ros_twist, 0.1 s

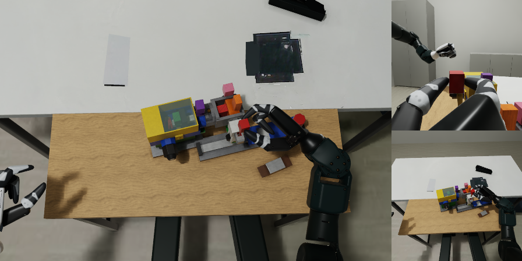R 440 -57 209, -19 95 25, 98 20 1, 18, tips 7 75 187, 23 116 185, 7 87 132, -14 98 127, -34 112 121. L 323 350 228, 56 -83 -1, 70 47 54, 33, tips 10 99 184, 0 139 196, 15 94 146, 37 102 140, 57 114 131. Camera 180 39 1017, 29 0 -96, 1 -100 0

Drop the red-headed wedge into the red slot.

right_twist: {linear: {x: -0.008, y: -0.009, z: -0.026}, angular: {x: 0.06, y: -0.02, z: -0.07}}
right_gripper: {position: 0.000}
right_thumb: {thumb_x: 0.000, thumb_y: 0.000, thumb_z: 0.000}
right_index: {index_x: 0.000, index_y: 0.000, index_z: 0.000}
right_middle: {middle_x: 0.000, middle_y: 0.000, middle_z: 0.000}
right_ring: {ring_x: 0.000, ring_y: 0.000, ring_z: 0.000}
right_little: {little_x: 0.000, little_y: 0.000, little_z: 0.000}
left_twist: {linear: {x: 0.000, y: 0.000, z: 0.000}, angular: {x: 0.00, y: 0.00, z: 0.00}}
left_gripper: {position: 0.038}
left_thumb: {thumb_x: 0.000, thumb_y: 0.000, thumb_z: 0.000}
left_index: {index_x: 0.000, index_y: 0.000, index_z: 0.000}
left_middle: {middle_x: 0.000, middle_y: 0.000, middle_z: 0.000}
left_ring: {ring_x: 0.000, ring_y: 0.000, ring_z: 0.000}
left_little: {little_x: 0.000, little_y: 0.000, little_z: 0.000}
